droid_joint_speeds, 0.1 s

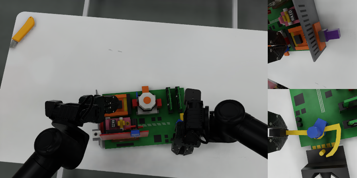R joints -48 -35 80 -88 -146 33 -75, 285 -105 42, -23 1 -97, -5 -100 0, 16. L joints 4 33 -24 -118 139 -28 57, 410 132 109, 41 -40 -82, 91 8 41, 0. Camera 128 38 1158, 31 3 -95, 10 -99 0

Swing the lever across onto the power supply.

[-0.01, -0.02, 0.01, -0.05, -0.04, -0.07, -0.01, 0.95, 0.00, 0.00, 0.00, 0.00, 0.00, 0.00, 0.00, 1.00]
